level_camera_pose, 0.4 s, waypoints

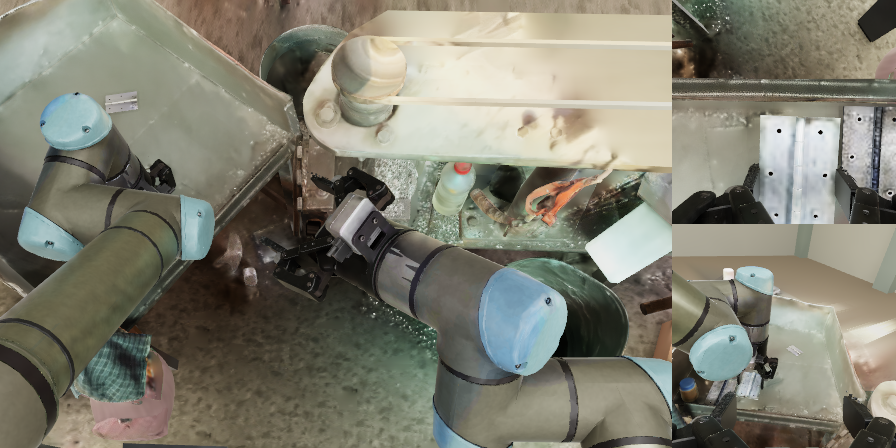R -58 635 258, -67 50 55, 58 -10 81, 86. L -325 935 371, 1 100 -1, -63 -1 -77, 63. Camera 990, -1 93 36, 100 1 0
R486659314433550555558490581086 L419734343501600499437499423063

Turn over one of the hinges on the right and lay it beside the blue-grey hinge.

R501653311433550555558489581086 L419734343500600499436500423045
